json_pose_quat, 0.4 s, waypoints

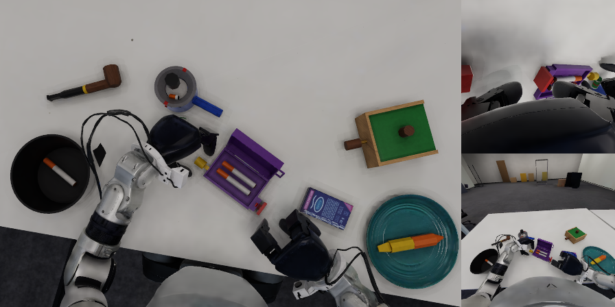R 195 -71 40, 44 48 -76, -8 86 50, 34, tips -20 59 120, -21 107 119, -53 46 56. L 279 94 14, -27 -38 -88, 83 -55 -2, 43, tips 10 58 125, 15 116 123, 51 52 62. Camera 234 20 751, 10 2 -99, 22 -98 0
{"right": {"position": [0.195, -0.071, 0.040], "rotation": [0.231, 0.019, 0.937, 0.262], "gripper": 0.034, "thumb": [-0.020, 0.059, 0.120], "index": [-0.021, 0.107, 0.119], "middle": [-0.053, 0.046, 0.056]}, "left": {"position": [0.279, 0.094, 0.014], "rotation": [0.108, 0.854, 0.460, -0.218], "gripper": 0.043, "thumb": [0.010, 0.058, 0.125], "index": [0.015, 0.116, 0.123], "middle": [0.051, 0.052, 0.062]}}

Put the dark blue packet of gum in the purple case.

{"right": {"position": [0.197, -0.073, 0.054], "rotation": [0.225, 0.037, 0.938, 0.262], "gripper": 0.071, "thumb": [-0.022, 0.045, 0.120], "index": [-0.024, 0.119, 0.120]}, "left": {"position": [0.284, 0.092, 0.072], "rotation": [0.103, 0.855, 0.463, -0.209], "gripper": 0.056, "thumb": [0.011, 0.055, 0.125], "index": [0.016, 0.119, 0.123]}}
